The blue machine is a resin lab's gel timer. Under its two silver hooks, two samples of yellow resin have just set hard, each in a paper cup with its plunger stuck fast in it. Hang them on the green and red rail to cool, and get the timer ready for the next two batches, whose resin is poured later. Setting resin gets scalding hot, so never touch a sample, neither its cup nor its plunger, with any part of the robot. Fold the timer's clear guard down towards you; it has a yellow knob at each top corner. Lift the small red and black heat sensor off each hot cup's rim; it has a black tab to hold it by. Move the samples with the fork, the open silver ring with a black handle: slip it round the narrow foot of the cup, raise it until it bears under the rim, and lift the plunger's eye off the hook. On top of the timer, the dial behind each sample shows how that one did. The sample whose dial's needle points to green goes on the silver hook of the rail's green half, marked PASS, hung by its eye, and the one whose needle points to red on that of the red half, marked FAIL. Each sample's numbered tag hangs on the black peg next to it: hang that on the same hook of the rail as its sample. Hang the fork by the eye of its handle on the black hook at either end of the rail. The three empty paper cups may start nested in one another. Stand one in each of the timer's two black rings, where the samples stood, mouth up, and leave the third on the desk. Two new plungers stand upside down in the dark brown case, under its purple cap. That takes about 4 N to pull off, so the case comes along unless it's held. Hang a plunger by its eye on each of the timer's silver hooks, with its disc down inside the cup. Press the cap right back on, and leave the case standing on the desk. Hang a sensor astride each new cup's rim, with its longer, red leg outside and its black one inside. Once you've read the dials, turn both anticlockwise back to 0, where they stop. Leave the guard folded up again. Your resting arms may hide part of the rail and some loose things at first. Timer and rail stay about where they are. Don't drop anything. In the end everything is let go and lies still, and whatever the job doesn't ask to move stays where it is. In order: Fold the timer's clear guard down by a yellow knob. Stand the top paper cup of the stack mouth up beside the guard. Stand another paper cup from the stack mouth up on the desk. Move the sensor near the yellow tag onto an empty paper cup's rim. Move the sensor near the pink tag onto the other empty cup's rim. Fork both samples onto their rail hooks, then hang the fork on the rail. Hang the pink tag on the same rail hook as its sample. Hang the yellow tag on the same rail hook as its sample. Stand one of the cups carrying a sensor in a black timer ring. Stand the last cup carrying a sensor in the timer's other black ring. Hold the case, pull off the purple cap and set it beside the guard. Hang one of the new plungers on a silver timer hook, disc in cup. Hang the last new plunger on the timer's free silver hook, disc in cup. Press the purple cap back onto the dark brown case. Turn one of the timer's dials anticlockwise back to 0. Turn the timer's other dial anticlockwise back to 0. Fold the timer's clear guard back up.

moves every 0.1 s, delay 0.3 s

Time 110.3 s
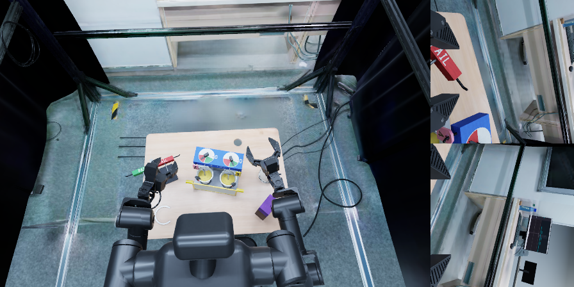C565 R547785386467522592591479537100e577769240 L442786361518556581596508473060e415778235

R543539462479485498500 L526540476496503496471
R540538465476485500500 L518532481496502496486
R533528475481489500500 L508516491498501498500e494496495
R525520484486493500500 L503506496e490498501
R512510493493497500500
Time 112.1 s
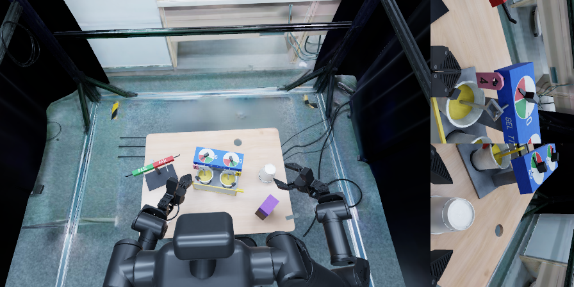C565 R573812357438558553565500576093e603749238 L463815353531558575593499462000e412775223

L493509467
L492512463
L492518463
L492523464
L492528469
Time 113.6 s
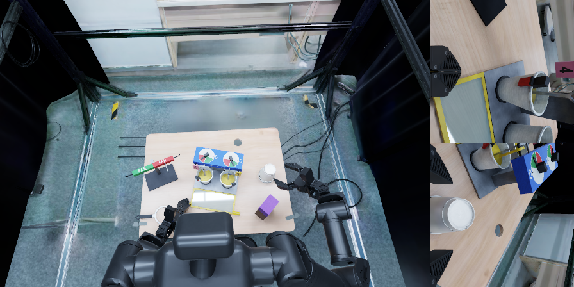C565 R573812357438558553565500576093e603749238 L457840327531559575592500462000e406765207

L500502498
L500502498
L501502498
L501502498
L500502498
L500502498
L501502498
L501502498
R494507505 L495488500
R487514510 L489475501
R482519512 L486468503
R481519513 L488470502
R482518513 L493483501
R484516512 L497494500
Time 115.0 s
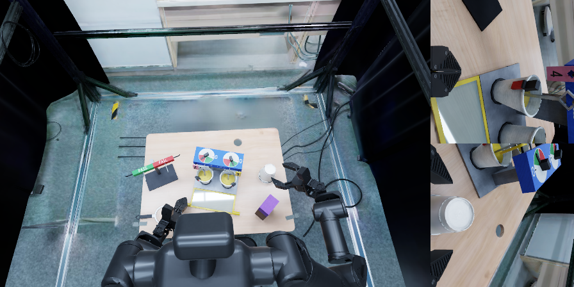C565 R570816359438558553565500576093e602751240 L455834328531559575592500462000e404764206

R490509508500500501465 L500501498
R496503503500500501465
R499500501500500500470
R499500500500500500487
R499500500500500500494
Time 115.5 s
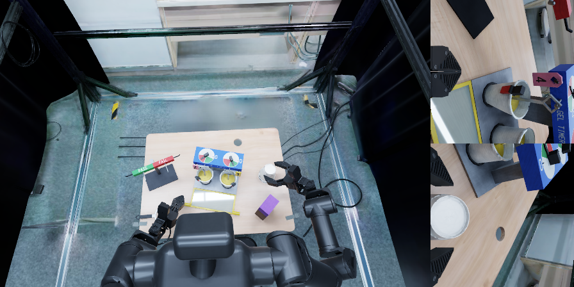C565 R564823364438558553565500576079e598756245 L452828328531559575592500462000e402761204

R500500500500500500494
R500500500500500500494
R500501500500500500504
hold
R500485500 L505488498506502499514
R499470500 L511476496512504498514
R500447502 L519464491518506497537
R500436500 L525455488523507496530
R493430496501498506500 L527451486525507495540
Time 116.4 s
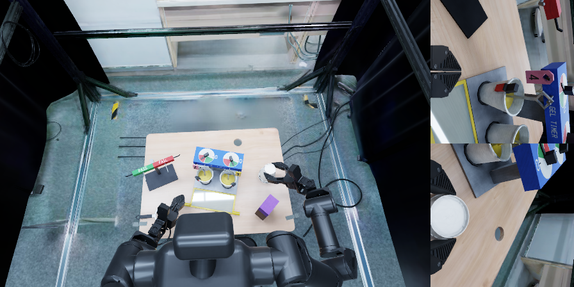C565 R563820364438558553566501575064e599755245 L454824328533553578592502460005e401760203

R486433490500496512500 L526451487525507495534
R477450483498495521500 L526449488524508492540
R470461479497494527500 L526448489522509489533
R468472476495495530500 L525448490519510485535
R469472478496495530500 L524448490517511481524
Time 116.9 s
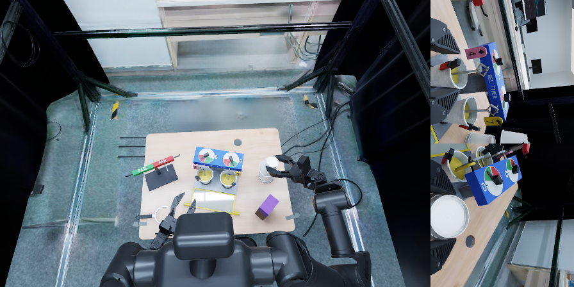C565 R558789361428549550562511578064e604748240 L466798323546513588587514452059e401758200

R467473478494495531500 L522450492513511478520
R466473478492494530500 L521453493510512477511
R465472479490494529500 L520456492508513476506
R464471480488494528500 L518458493506513476500
R463470480486493528500 L518460493504513476500
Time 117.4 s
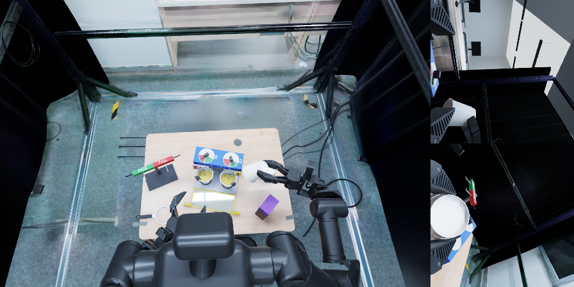C565 R541772348408508538537546580064e597755236 L478770318558470576580503440102e403765209

R463469482485493527500 L517461493504513476500
R463470483484493525500 L514470494503510482500
R463469482483492525500 L511478496502507487500
R464470483483492525500 L505489498501503493500
R464471483483492524500e470513491 L503496499
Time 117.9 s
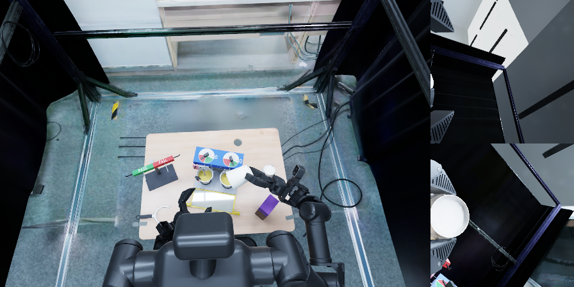C565 R523757338410470531498575566064e588762234 L486750314553439559560479423106e408773221

R472477487486494519500
R479483490490495514500
R490492495495498507500
R496497497
Re504498500
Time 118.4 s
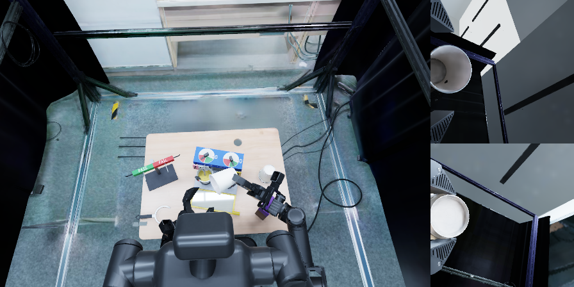C565 R507744330422446533461582541064e576767230 L488746313551434556555475420106e411775223

Re505498501
hold
hold
hold
L505494506
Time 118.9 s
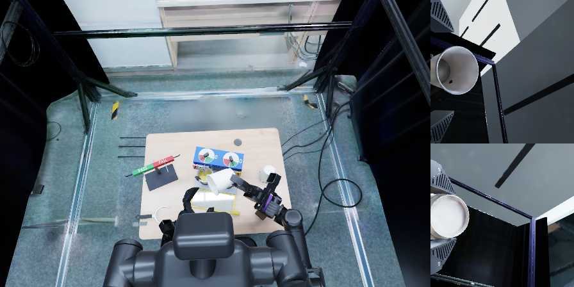C565 R506742330424445534457582538064e575767229 L488746313550434556555475420106e411775224

L509487511
L511480514
L511479516
L510480514
L509483512501501499500e501504516
L505490507501501499474e498503514
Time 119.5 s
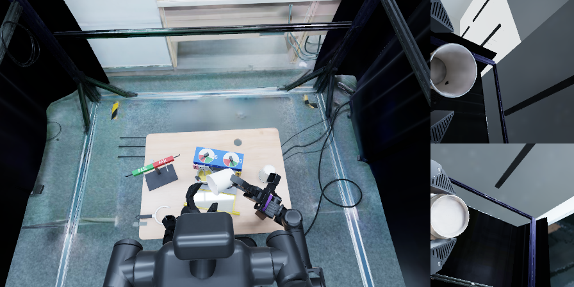C565 R506742329424444534457582538064e575767229 L492741318551435556555474421106e413776226

L502496502501501500474
L500500500500500500478
L500501500500500500490
L500501500500500501492
L500501500500500501492
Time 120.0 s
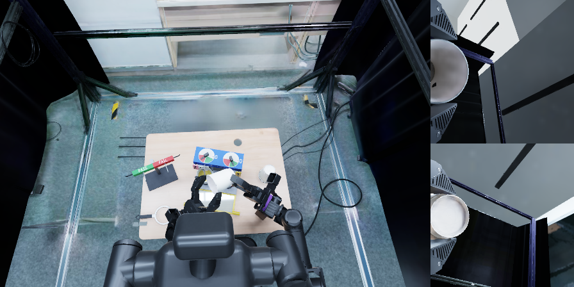C565 R506742329424444534457582538064e575767229 L495735322550433555554475420088e414777230

L500501500500500500492
hold
hold
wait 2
R500500500500499500524
R500500500500499500524
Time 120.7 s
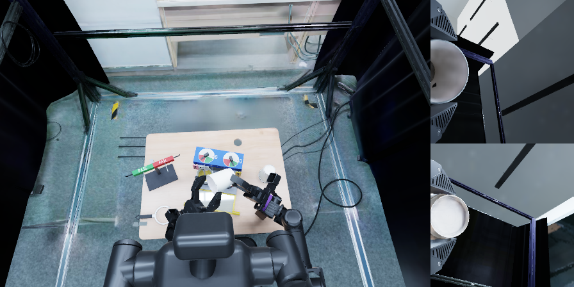C565 R506742329424444534457582538064e575767229 L495735322550433555555475420088e414777230

R500500501500500500520
R501499501500501500509
hold
hold
hold
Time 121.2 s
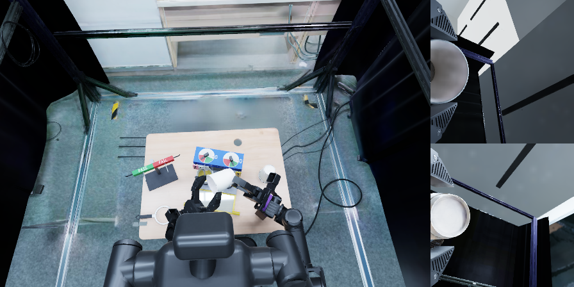C565 R505743329424445533457582538086e576767229 L495736322550433555554475420088e414777230

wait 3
R513505505
R526510509
R537525516502501490500 L491502491499501503490
R541536520504501481500 L481504483498502505490
R538541522506502474500 L495528482494504516490
R531542520506502471500 L516549483491507524490
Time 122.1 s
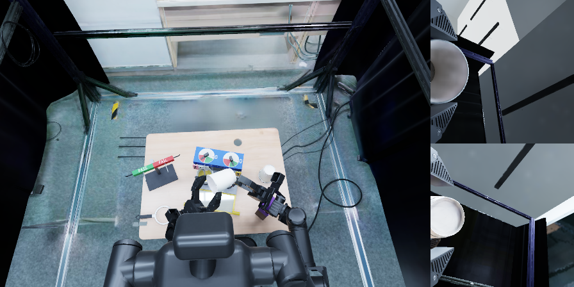C565 R512746331423446534459582538088e580766231 L494736321551434555554475420088e412776230

R528541519506502470500 L523559484489509528490
R529542518507502470500 L524559484489509528490
R530541517508502471500 L522558484491510528490
R531541516509502471500 L521558484492511527490
R533541514510502471500 L519558485494511527490
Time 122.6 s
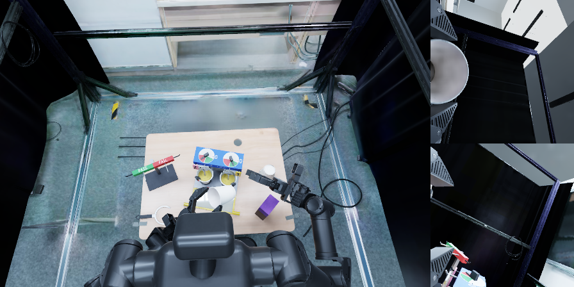C565 R528767341407484533502588548088e595758239 L499756313576465555553483417088e394768225

R533540513511501472500 L518558484494512527490
R534539511513500473500 L516558485495513527490
R535539510513500474500 L515556485496514527490e504507520
R537541508513500474500 L513557485496514527490e512513523
R538540508515499474500 L514555486496514526490
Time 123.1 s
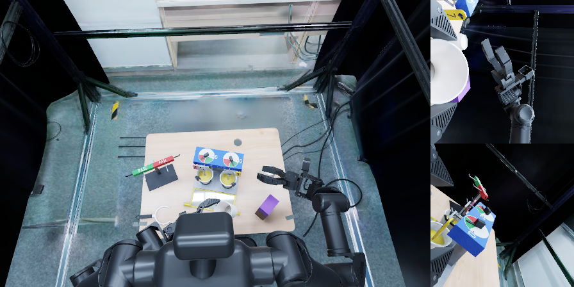C565 R545788350411525538545564562088e602751241 L509789305591515539540494409088e384763231

R538539507515499475500 L511549491498510518490
R538539506514499476500 L508543495499506510490
R529531504510499481500 L502536496499503506490
R521524502507500487500 L501523499
R510512501504500494500e495505499 L500510500
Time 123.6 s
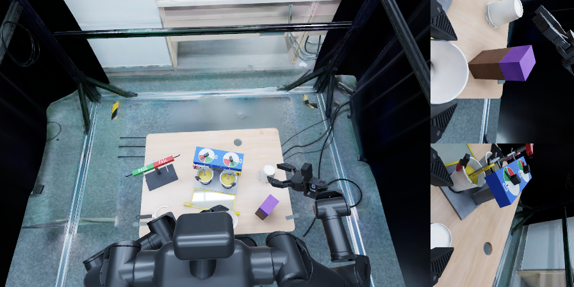C565 R565807355429551549564517575088e604748239 L516817298583554518521500402088e389769243

R503506499 L499504500
R501501501 L499502500
R502500501 L499502500
L499502500
L499502500
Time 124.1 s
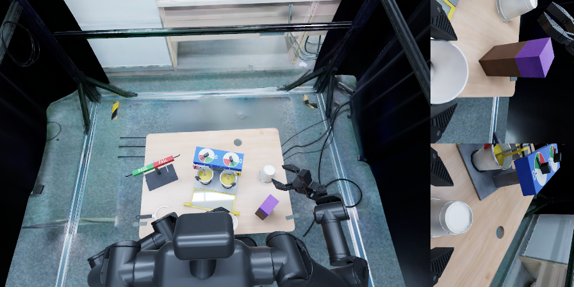C565 R571815356438557554565500576088e603750238 L516824297581556516519500402088e392770244

L499502500
L499502501
L499502501
L499502500
L499502500
L499502500
L499502500
R495507505 L499502500499500500519
R489515510 L499502500499500500519
R483519513 L494492500500500500515
R483519514 L491478499501500499507
R484517513 L486467498
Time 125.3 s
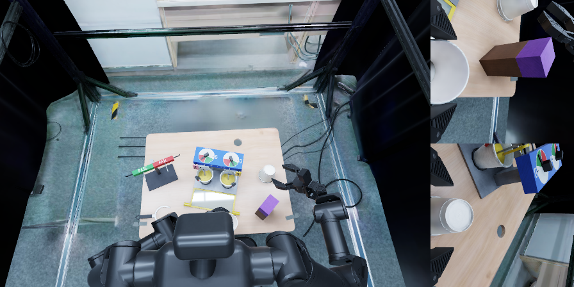C565 R571817358438557554565500576088e602751239 L516825297581557516519500402094e391770244

R486515512 L484461497
R491508507500500500470 L487466498
R496502503500500500470 L491474498
R499500501500500500475 L496485499
R499500500500499500490 L499492500
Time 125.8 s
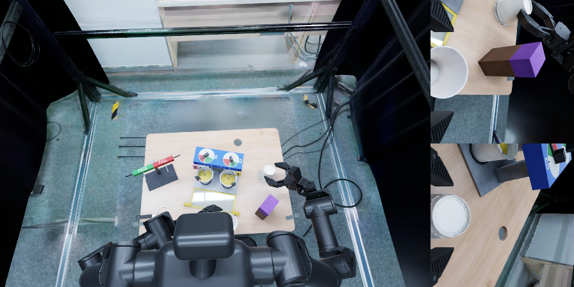C565 R564826363438557554565500576085e598756246 L510815296581557516519500402106e385766243

R499501500500499500495 L500496500
R499500500500500500494 L500497500
R499500500500500500494 L501497500
R499500499500500500505 L501497500
L501497500
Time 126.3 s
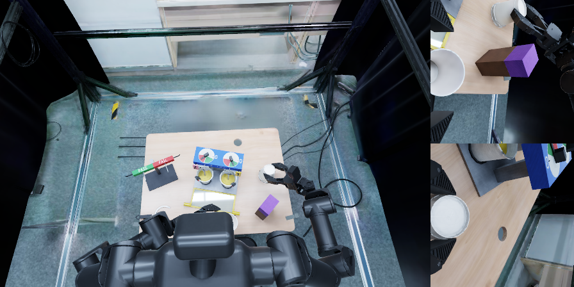C565 R564826364438557553565500576064e598757247 L508810296581557516519500402106e382764243

L501497500
L501497500
L501497500
L501498500
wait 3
R500486500 L498485503506498496500
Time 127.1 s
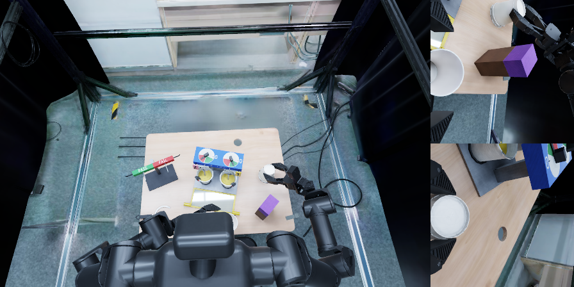C565 R563826364438557553565500576064e598756246 L508810296581556516519500402106e382763242

R500471500 L496471506512496492500
R502448502 L492458507518493488500
R502435501 L491449509522492485500
R495429496500498505500 L488448508520491480500
R488432491499498511500 L486449510517491477500
R479447483497497520500 L483458511511492475500
R472457478497496527500 L484459513508493472500
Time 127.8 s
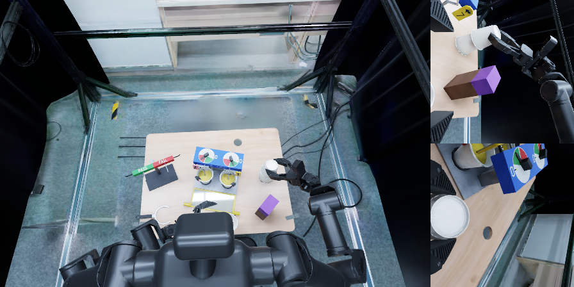C565 R563805363436556553565503576064e603750242 L505788301588529538532524408106e376757236

R471468475495497530500 L483464514504494471500
R471469476494497530500 L483467514502495470500
R470470477493496530500 L484470513500496470500e538529495
R469470478492496530500 L486473512498498470500
R467470479490495529500 L486474511497499470500
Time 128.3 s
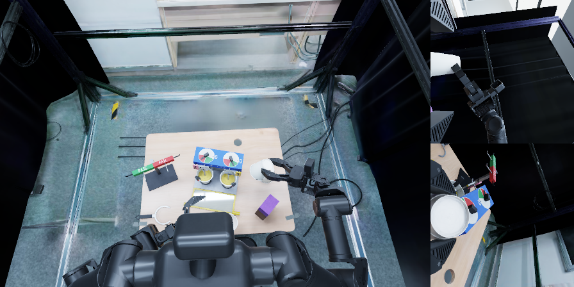C565 R549780353415527545552534579064e601751237 L497763307583476551555516418106e380760231

R464469479489494528500 L486475511497499470500
R463468481488494528500e478517496 L491481507497500477500
R462469482486493527500e475518496 L495487504498500484500
R462468483485492526500 L498494502499500492500
R461468484485492526500
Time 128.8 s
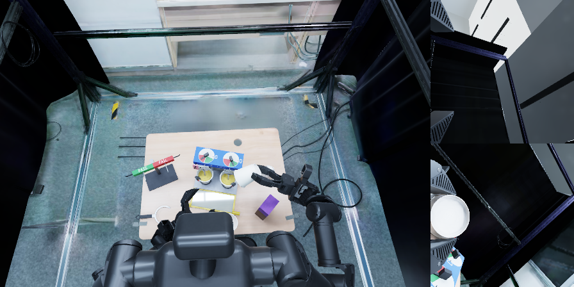C565 R532764341408486536518567572064e593758233 L488748313557439555557482420106e399772232

R461469484485492525500
R461470484484492525500
R470476488488493520500
R477483490491495514500
R489491496496498507500
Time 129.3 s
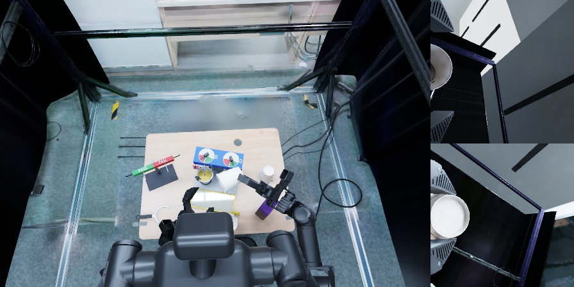C565 R511746332419452533469583546064e581765231 L488746313551434556555475420106e403775233

R496497498e502499500
Re505498502
hold
hold
hold
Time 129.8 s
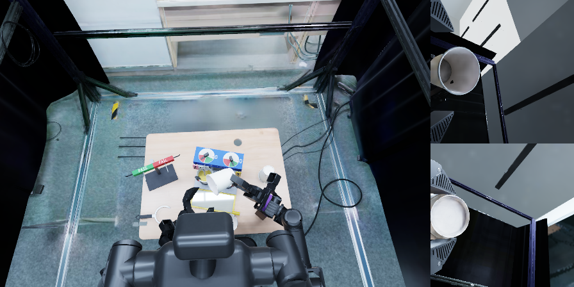C565 R506742330424444534457581539064e575767229 L488746313551434556555475420106e404775233

L504493505
L509486511
L511479515
L512478516
L510480514
L509482513
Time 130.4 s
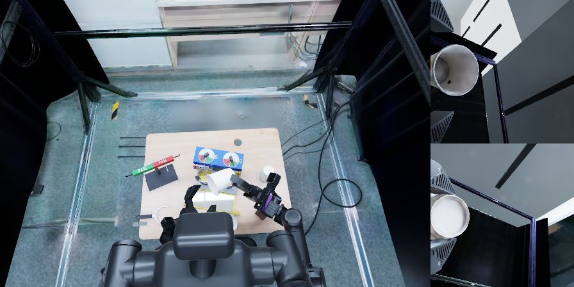C565 R506742330424444534457582539064e576767229 L490743316551435556555474420106e404775235

L505489508501500499474
L501495503501500499474
L500500500500500500478
L500500500500500500490
L501500499500500500492
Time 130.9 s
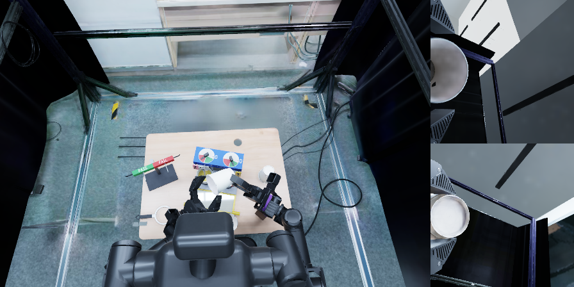C565 R506742330424444534457582539064e576767229 L495735322550434556555474420097e407776239

L501500499500500500492
R499500500500499500524 L500500499500500500492
R499500500500499500524
R500500500500500500520
R500500499500500500509
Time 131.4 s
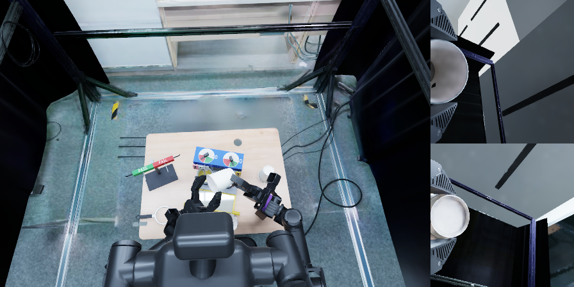C565 R506742330424444534457581539065e576767229 L495735322550434556555474420088e407777239

hold
hold
hold
hold
hold
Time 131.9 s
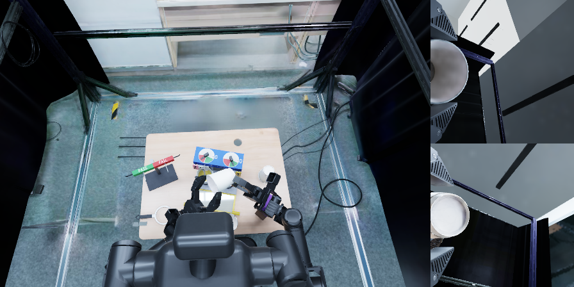C565 R505742329424444533457582538087e577767230 L495735322550434556555474420088e406776238

hold
R513504505
R526509509
R530525513503504489488 L489501493500500502490
R526537512506507479488 L479502485500501504490
R517539508507509474477 L485527483497504515490
R507538504507509473482 L496550484495507524490
R501535501508508473476 L501562485495508528490
R501535501508508473483 L503560486495509528490
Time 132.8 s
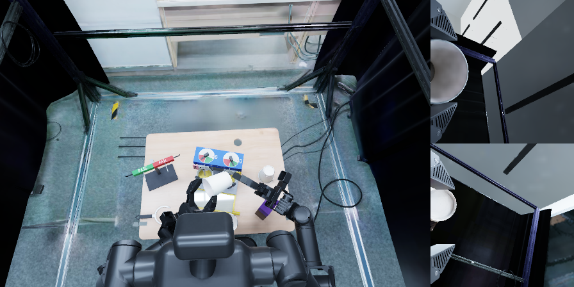C565 R516754333417458535476586545077e583764231 L490737318555437555555477419088e399773236

R502534501508508472481 L502560486494509528490
R503533500508507473487 L500559485494509528490e470471500
R503533499508507473486 L498559485493509527490e474472501
R502534499507507473491 L497557485492508527490
R501533498507506473491 L496556484492508527490
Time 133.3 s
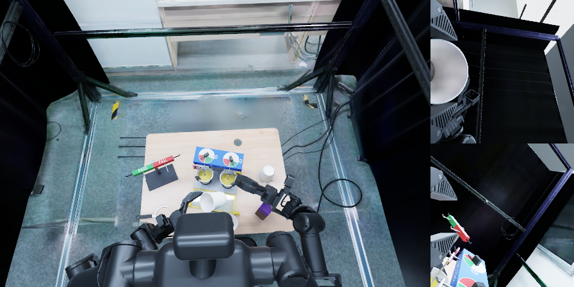C565 R517773335411497545527577558047e585759222 L491768310585479548549495413088e377758236

R501532499507505473495 L495554484491509526490
R501532498507504473495 L494554484490509526490
R501532498507504473500 L494553485491508526490
R500532497506504474500 L496549488493507521490
R499531496506504474500 L497545491494505515490
